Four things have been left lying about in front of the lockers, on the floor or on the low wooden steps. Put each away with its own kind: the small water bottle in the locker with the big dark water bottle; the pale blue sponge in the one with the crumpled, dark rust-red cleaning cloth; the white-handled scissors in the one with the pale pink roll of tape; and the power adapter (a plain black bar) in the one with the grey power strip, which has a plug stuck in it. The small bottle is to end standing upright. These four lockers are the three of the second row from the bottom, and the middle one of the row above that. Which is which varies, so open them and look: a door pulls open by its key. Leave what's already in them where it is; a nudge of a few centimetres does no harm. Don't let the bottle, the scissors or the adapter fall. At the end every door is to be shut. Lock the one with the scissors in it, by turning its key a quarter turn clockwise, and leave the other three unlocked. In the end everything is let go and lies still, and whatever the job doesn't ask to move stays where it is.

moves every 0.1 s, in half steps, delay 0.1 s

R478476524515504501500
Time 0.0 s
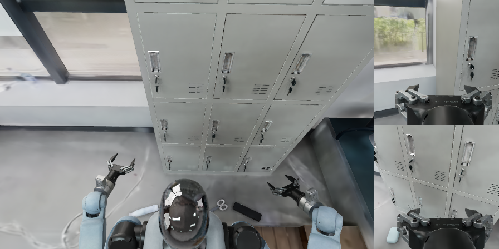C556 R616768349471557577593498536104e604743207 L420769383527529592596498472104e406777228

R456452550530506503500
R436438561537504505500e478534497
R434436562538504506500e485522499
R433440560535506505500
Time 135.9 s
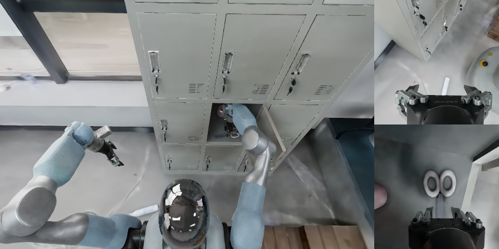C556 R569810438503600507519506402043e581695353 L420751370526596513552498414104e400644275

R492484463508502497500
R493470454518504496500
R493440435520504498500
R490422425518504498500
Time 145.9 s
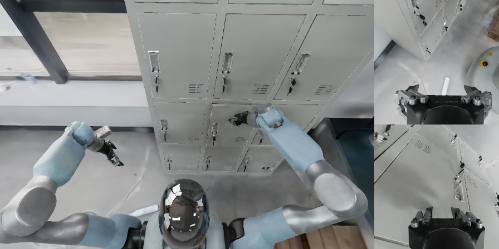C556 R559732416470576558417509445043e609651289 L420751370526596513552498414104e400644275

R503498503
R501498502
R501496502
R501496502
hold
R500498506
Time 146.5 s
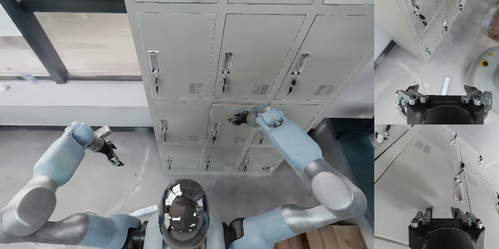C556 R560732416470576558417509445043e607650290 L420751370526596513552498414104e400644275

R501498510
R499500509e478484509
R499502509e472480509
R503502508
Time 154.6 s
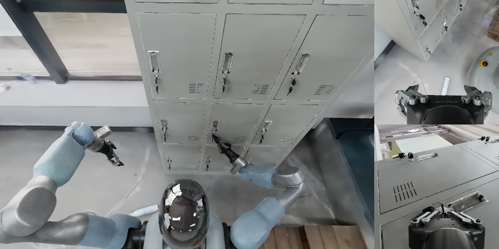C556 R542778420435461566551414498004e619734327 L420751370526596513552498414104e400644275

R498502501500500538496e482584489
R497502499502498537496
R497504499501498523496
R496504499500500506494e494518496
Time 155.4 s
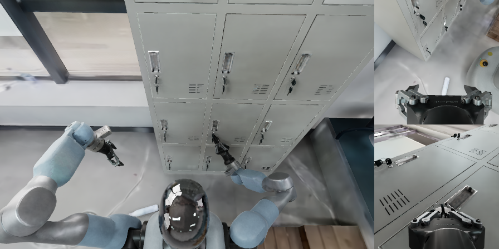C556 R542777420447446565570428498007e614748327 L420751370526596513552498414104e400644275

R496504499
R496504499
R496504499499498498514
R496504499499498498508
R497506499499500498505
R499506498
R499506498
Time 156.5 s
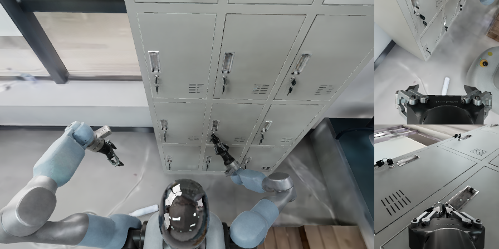C556 R543779419446446565569428498014e615749325 L420751370526596513552498414104e400644275

R513512487e514526466
R511510490e516530459
R514512491
R510510492
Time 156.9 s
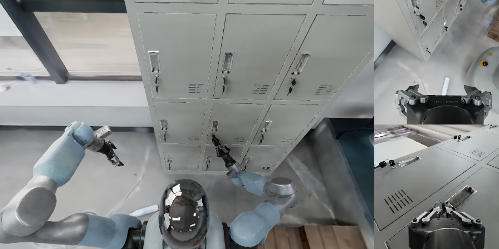C556 R544780417446446565569428498014e617752321 L420751370526596513552498414104e400644275

R510508492
R508508493e509524470
R508508493e509528463
R511508494
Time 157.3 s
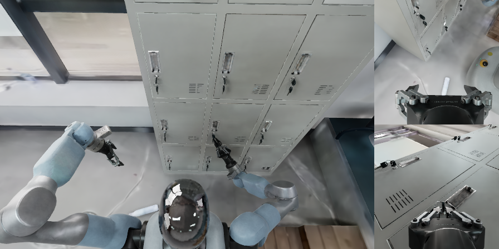C556 R545781416446446565569428498014e618754318 L420751370526596513552498414104e400644275

R509508495
R508508493
R510506492e504518475
R511506494e505522471
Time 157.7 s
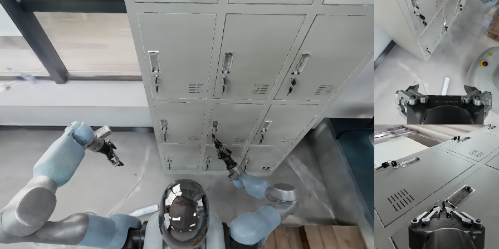C556 R546783414446447565569428499014e618756315 L420751370526596513552498414104e400644275

R513506496
R509506495
R509504495
R509502497e503514482
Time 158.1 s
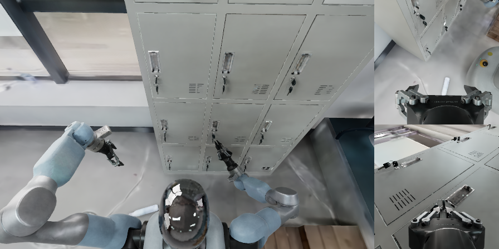C556 R547784413446447565569428498014e619759312 L420751370526596513552498414104e400644275

R506502500e501514483
R507502502
hold
hold
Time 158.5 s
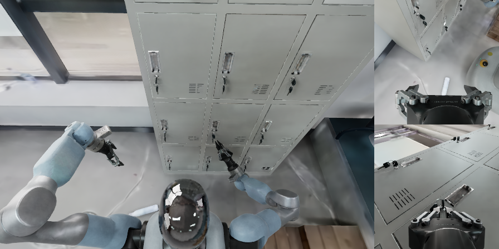C556 R548784413446446565569428498014e619760310 L420751370526596513552498414104e400644275

hold
R506502500e503500497
R520506498499502496500e510496484
R542514494496504489500e521490468
R566520491494506483500e532482451
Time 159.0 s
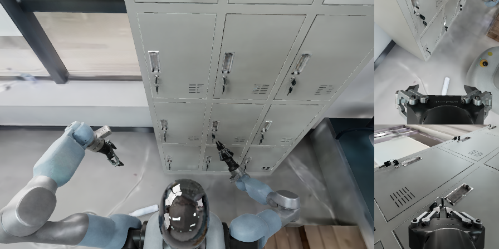C556 R551786413445450566566425498014e622759306 L420751370526596513552498414104e400644275

R584524485493508479500e539476439
R599526480491510473500e544466429
R612524476489510466500e548452421
R623520470487510460500e548438417
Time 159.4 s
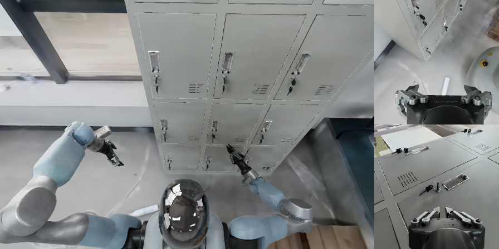C556 R571792409440466573550413500014e630752293 L420751370526596513552498414104e400644275

R630514466487508454500e544424416
R630508461485504448500e539410422
R633496462483502442500e534394430
R627486462481498437500e525382441
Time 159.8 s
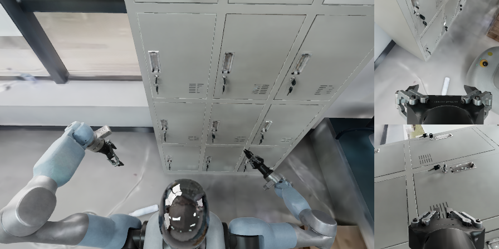C556 R598795402436499577514401510014e638734278 L420751370526596513552498414104e400644275

R617476466480494433500e515372457
R603466474479490431500e504366475
R589458483479486429500e494366494
R571448498480484427500e484362516
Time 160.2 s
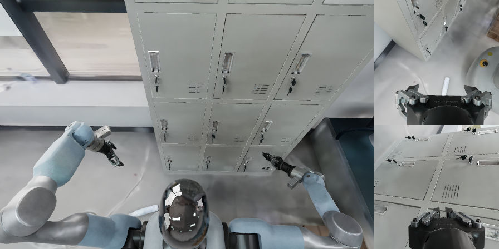C556 R623789396445548568457413526014e638705273 L420751370526596513552498414104e400644275

R548454505477478423500e474362536
R528446520479474429500e464378550
R508454529480472433500e459396562
R490458539483472436500e453408568
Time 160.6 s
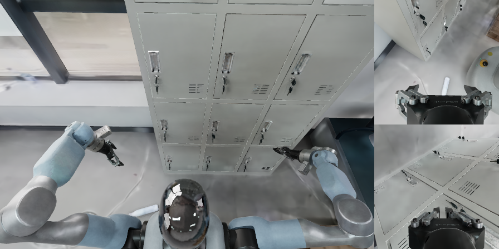C556 R629780399466578553420447527014e633684280 L420751370526596513552498414104e400644275

R470464544486472444500e450424571
R458474544487472449500e450440573
R449480544490472457500e453454568
R446486541491474465500e457466562
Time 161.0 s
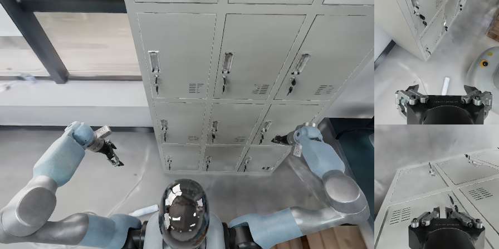C556 R623774408490591541402484512014e624670294 L420751370526596513552498414104e400644275

R452492533492480471500e464476552
R461498523495486478500e473484539
R473502513497490491500e484492522
R489502504e494498508
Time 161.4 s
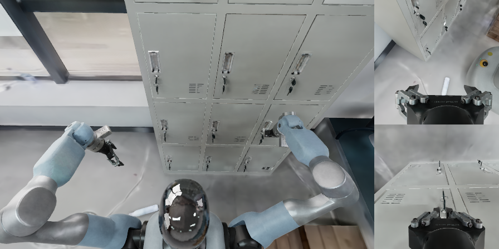C556 R616773414500593537400499502014e618666302 L420751370526596513552498414104e400644275

hold
hold
hold
hold
R497508505500500500524
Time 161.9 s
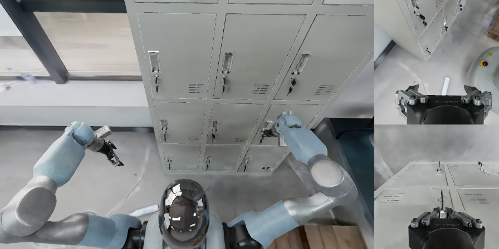C556 R616773414500593537400499501017e617665304 L420751370526596513552498414104e400644275

R496514508500500500524
R496518508500500500517e467478528
R496516508500500500505e458470531
R503516503
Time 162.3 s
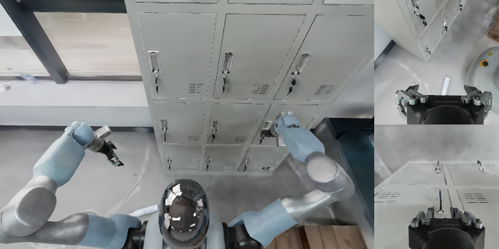C556 R615776415500593537400499501038e613663307 L420751370526596513552498414104e400644275

R503516503
R499512504e470484523
R496508506e462478525
R503510501
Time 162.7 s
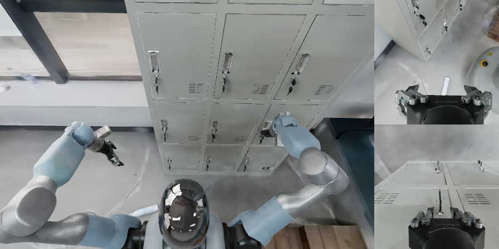C556 R614777416500593537400499501038e609661311 L420751370526596513552498414104e400644275

R503514501
R499512504e477490518
R497508505e469486521
R503508501
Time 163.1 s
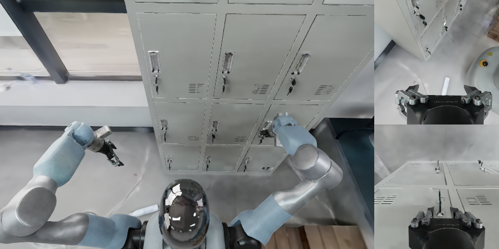C556 R614779417500593537400499501038e605660314 L420751370526596513552498414104e400644275

R503512501
R499510504
R497508505e477492518
R497508505e471490520
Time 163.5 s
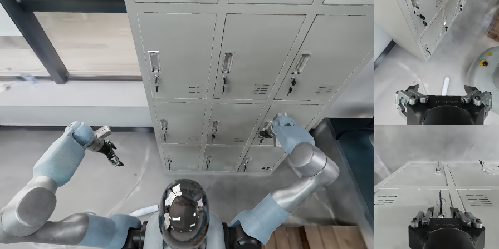C556 R614781418500593537400499501038e602659317 L420751370526596513552498414104e400644275

R503510501
R503510501
R499504503
Re491496505
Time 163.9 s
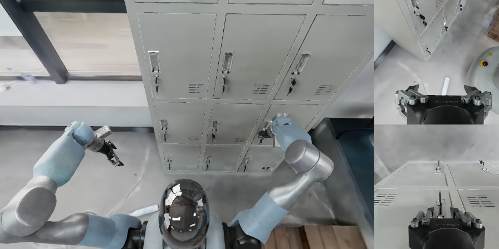C556 R614783418500593536400500501038e600658319 L420751370526596513552498414104e400644275

hold
hold
R502502499500502500462
R500502500500500500462
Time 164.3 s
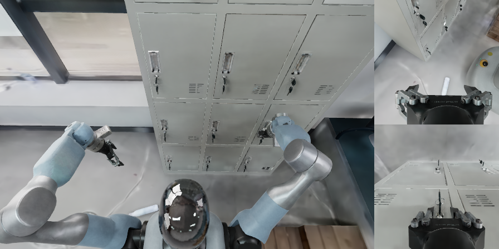C556 R614783418500593537400500502027e599658319 L420751370526596513552498414104e400644275

R500502500500500500474
R492500501501500502493
R490500501501500502495
R490500501501500502495
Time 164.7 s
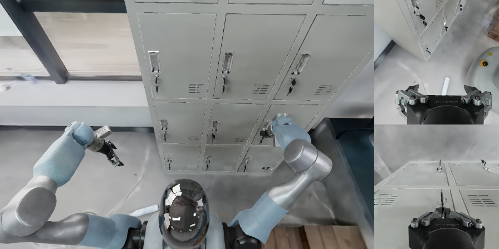C556 R615783418501593537400500502005e599658319 L420751370526596513552498414104e400644275

R491500499501500502495
R492500488501494502495
R494500475501488502495
R496500468499484503495
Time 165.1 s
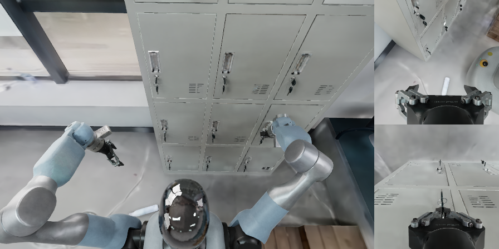C556 R615783415499593537400500496005e600657317 L420751370526596513552498414104e400644275

R496500468498486501495e499488484
R496500470500486500495e495486485
R496500476500490500495
R496500476499490503495
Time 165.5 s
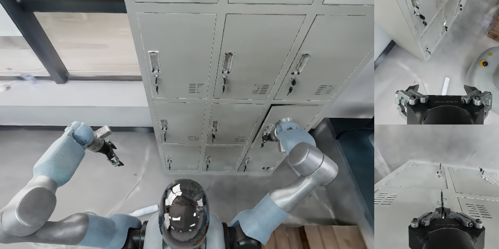C556 R616783411497593537401501489005e601656314 L420751370526596513552498414104e400644275

R499500473499486503495
R501500470501486502495
R503500470501486502495
R502500468501486502495
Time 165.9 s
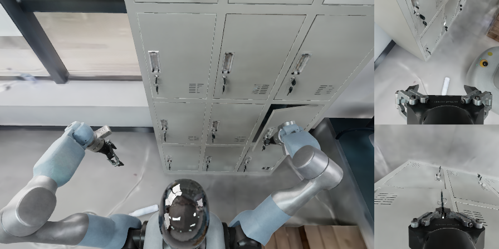C556 R617783405492593536402500479005e603656311 L420751370526596513552498414104e400644275

R501500477500490500495
R501500479498490501495
R504500473498488501495
R507500470501486502495
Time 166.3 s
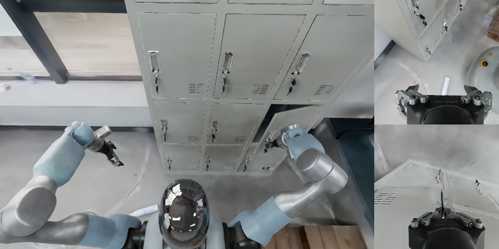C556 R618783400490593535404501471005e605655308 L420751370526596513552498414104e400644275

R507500470501486502495
R507500470501486502495
R505500477498490501495
R508500479498490501495
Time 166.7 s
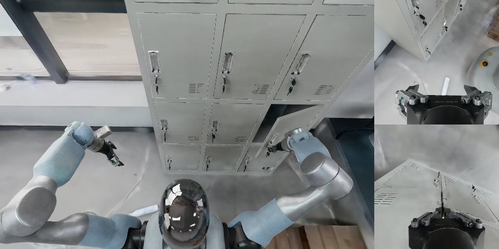C556 R620783395486593534407500462005e607655304 L420751370526596513552498414104e400644275

R511500475500488500495
R512500473501486502495
R512500473501486502495
R515498474500488500495
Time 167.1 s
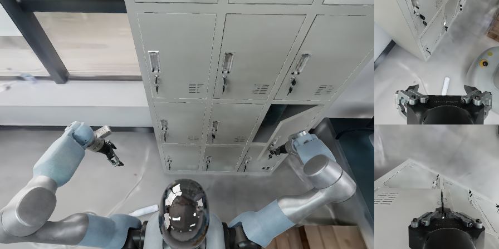C556 R623783390483593533412500453005e608655302 L420751370526596513552498414104e400644275

R510500480500492500495
R511500482498490501495
R516498478498486501495
R517498475500486500495
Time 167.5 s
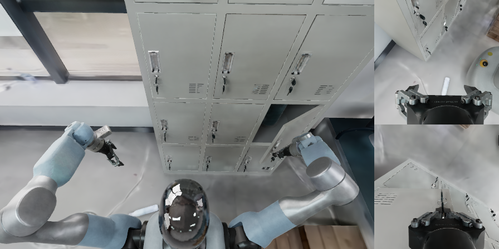C556 R626783386480593531416500446005e609656300 L420751370526596513552498414104e400644275

R519498475501488502495
R520498477501488502495
R513500483500490500495
R516500484500490500496
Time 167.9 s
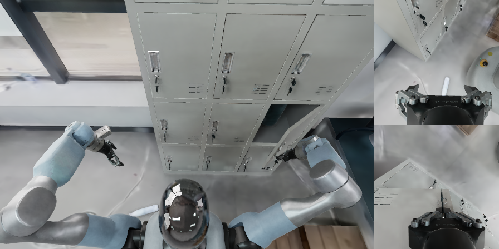C556 R629783382477593529421500439005e611657299 L420751370526596513552498414104e400644275

R521498480500488500496
R525498479500486500495
R525498479500486500496
R525498479500488500496
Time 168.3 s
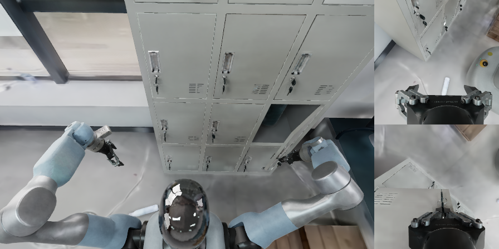C556 R633783377474593526428499431005e613658298 L420751370526596513552498414104e400644275

R518498486500492500496
R521498487500490500496
R525498486502486499496
R529498484501486497496
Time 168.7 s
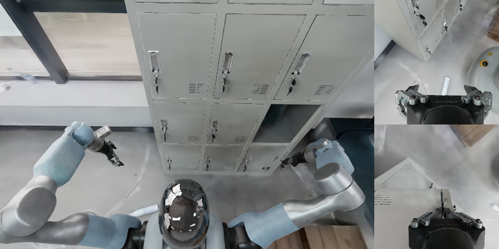C556 R637783374472593524434499425005e615660297 L420751370526596513552498414104e400644275

R529498484499488498496
R529498484500488500496
R523498488500490500496
R524498490502490499496
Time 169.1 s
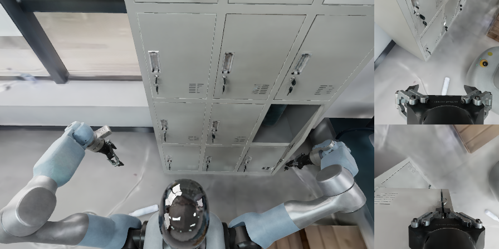C556 R641783371469593521441499420005e617663297 L420751370526596513552498414104e400644275

R528498489501488497496
R532498489499488498496
R532498489499486498496
R534498489501486497496
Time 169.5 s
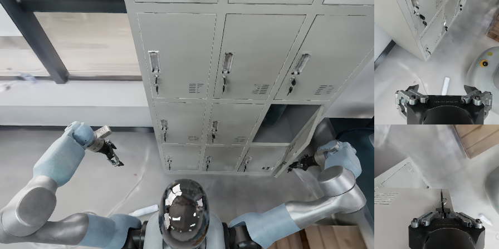C556 R646783368467593518449499414005e620666297 L420751370526596513552498414104e400644275

R527498493502490499496
R526498496502492499496e518522492
R530498494502490499496e522526491
R532498496502488499496
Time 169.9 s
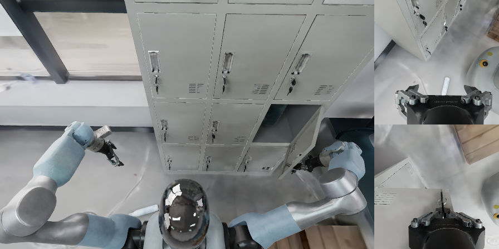C556 R650783365466593515456499410005e623669297 L420751370526596513552498414104e400644275

R530498496501488497496
R527498499501490497496
R525498500502492499496e518526490
R521498501502494499496e520526485
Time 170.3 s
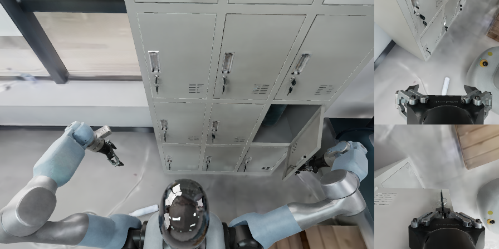C556 R655783364465593512464498407005e625674297 L420751370526596513552498414104e400644275

R520498502504496499496
R518498504504494499496
R518498504502494499496
R516498505502496499496
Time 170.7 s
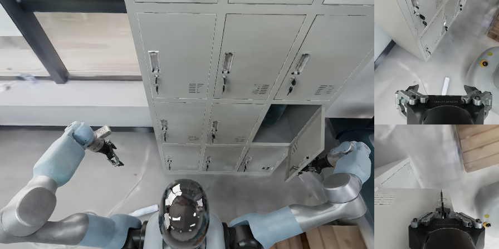C556 R658783363464593510469498405005e628678295 L420751370526596513552498414104e400644275

R516498505502496499496e512520492
R515498506e513522489
R513498508504498499496
R513498506504496499496
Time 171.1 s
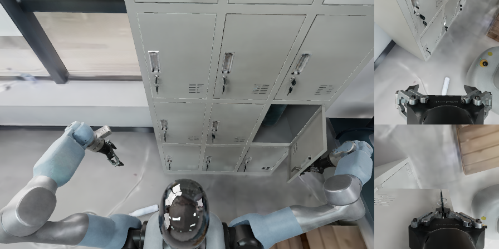C556 R660783362464593509471498404005e630681295 L420751370526596513552498414104e400644275

R513498506
R513498506504496499496
R513498506
R513498506502496499496e508520499
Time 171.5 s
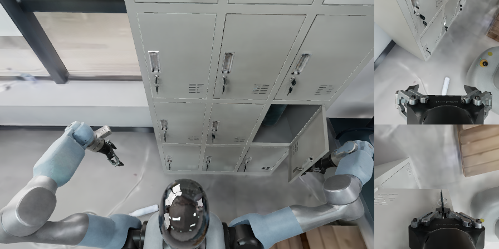C556 R662783362464593508475499403005e630683296 L420751370526596513552498414104e400644275

R513498506e510524499
R513498508503498501496
R511498507504496501496
R509498508
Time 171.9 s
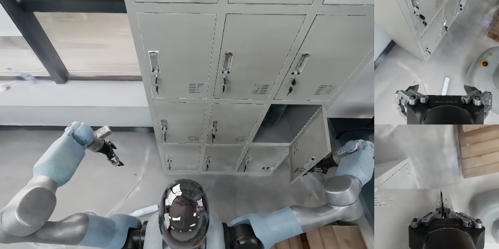C556 R664783361464593506478498402005e631686296 L420751370526596513552498414104e400644275

R503498509
R503498509
R501498510
R501498510
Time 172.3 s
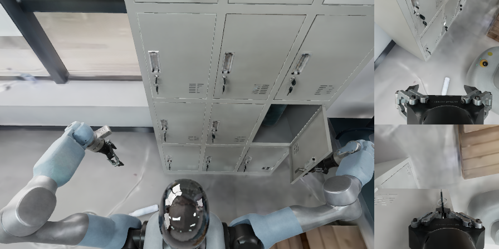C556 R665783361464593506479498402005e632686296 L420751370526596513552498414104e399644275

R501498508
R501498508
R501498510
R501498510 L491506499e491506497
R501498508 L470524493500496500500e467522490
R501498508 L445548487501492497500e439546480
R501498508 L432576478499490498500e416570475
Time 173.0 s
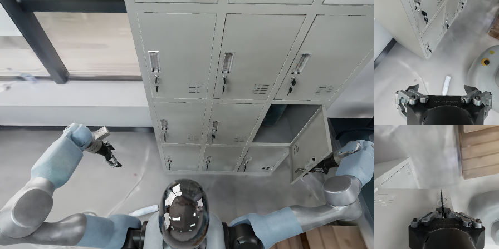C556 R665783361464593507479499402005e632686296 L414756369525596514553499415104e393650274

R501498508 L430604473497490499500e403594475
R501498508 L446626469497492497500e401614480
R501498508 L467642471496494495500e405630485
R501498508 L494650475496500495500e416640494
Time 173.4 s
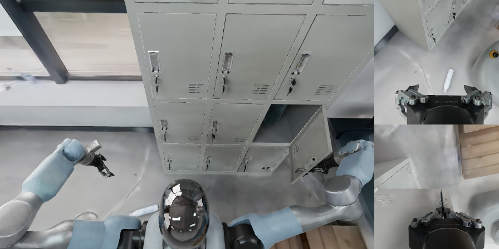C556 R665783361464593507479499402005e632686296 L400781363524596514558497419104e375671270

R501498508 L519646481499504496500e432640504
R501498508 L538630487499508496500e449632511
R501498508 L549606494499510496500e465616516
R501498508 L546578499501508497500e478588516
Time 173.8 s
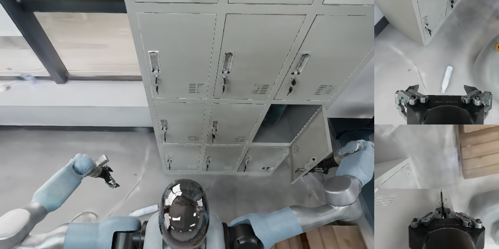C556 R665783361464593507479499402005e632686296 L405808360526596511554495416104e364695271

R501498508 L532546502e490552509
R501498508 L515516501e497522503
R501498508 L503502501
R501498508
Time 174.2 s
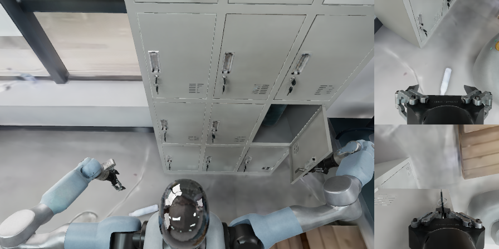C556 R665783361464593507479499402005e632686296 L409814361526596512553496415104e361704273

R501498508
R501498508
R501498508
R501498508
R501498508
R501498508
R501498508 L498510501e499508503
R501498508 L491536503497494499500e496528508
R501498508 L481574506495488497500e494554515
